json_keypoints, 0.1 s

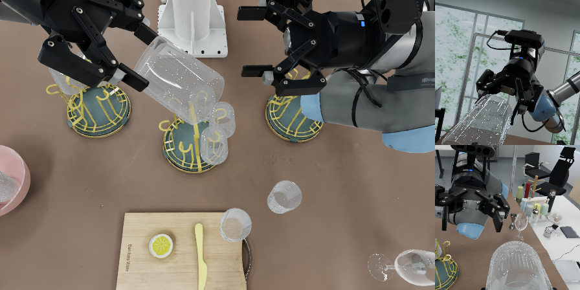R 598 -64 537, 27 76 -59, 96 -28 8, 67. L 565 52 539, 0 -100 0, -98 0 21, 81. Camera 834 -16 815, -40 9 -91, 7 100 7
{"right": {"points": [565.0, -154.8, 608.4, 556.3, -51.8, 533.5, 639.4, -76.3, 540.6]}, "left": {"points": [564.9, 171.8, 539.2, 515.2, 51.9, 549.4, 613.9, 51.7, 528.7]}}

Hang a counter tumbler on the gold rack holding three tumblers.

{"right": {"points": [557.3, -148.4, 626.7, 573.0, -63.2, 540.4, 616.9, -78.1, 546.3]}, "left": {"points": [566.4, 172.5, 542.7, 512.6, 53.2, 555.5, 616.9, 51.9, 528.9]}}
